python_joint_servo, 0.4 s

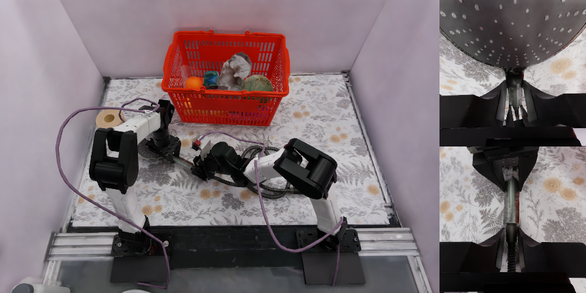R joints 55 117 56 35 -10 8, 266 135 35, 37 82 -44, 85 -49 -19, 23. L joints -11 108 72 -54 -5 -70, 317 224 36, 3 8 -100, 85 -52 -2, 31. Camera -185 28 947, 51 1 -86, -1 -100 -3
right.servo_j([0.967, 2.047, 0.978, 0.605, -0.167, 0.138])
right.gripper.move(0.023)
left.servo_j([-0.197, 1.883, 1.259, -0.938, -0.087, -1.224])
left.gripper.move(0.031)

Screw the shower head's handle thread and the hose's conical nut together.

right.servo_j([0.972, 2.081, 0.983, 0.645, -0.151, 0.135])
right.gripper.move(0.000)
left.servo_j([-0.186, 1.923, 1.253, -0.920, -0.089, -1.221])
left.gripper.move(0.000)
